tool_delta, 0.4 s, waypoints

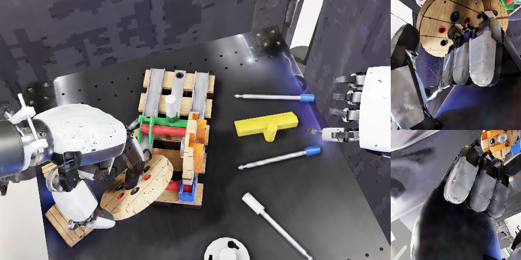R 206 538 289, -24 97 -7, 96 23 -15, 27, tips 33 96 71, 33 43 77, 25 75 6, 39 75 -6, 52 74 -22. L -98 558 211, 54 71 -45, 43 23 87, 41, tips 23 -101 70, 21 -35 73, 23 -72 9, 39 -70 -3, 56 -67 -12. Camera 698, 0 87 49, 100 0 0

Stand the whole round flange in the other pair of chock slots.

R500500500500500500498t500500500 L498534475500461468459t500500500
